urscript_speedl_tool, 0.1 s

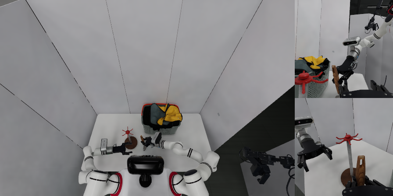R -56 1070 422, -79 51 34, 46 11 88, 24. L -155 1032 349, 99 4 12, 13 -4 -99, 63. Camera 1257, -1 76 65, 100 2 0

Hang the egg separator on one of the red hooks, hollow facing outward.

speedl(in_tool([0.051, -0.015, 0.067, 0.00, 0.28, -0.19]), a=5) # right
rq_move(255) # right
speedl(in_tool([0.000, 0.000, 0.000, 0.00, 0.00, 0.00]), a=5) # left
rq_move(0) # left
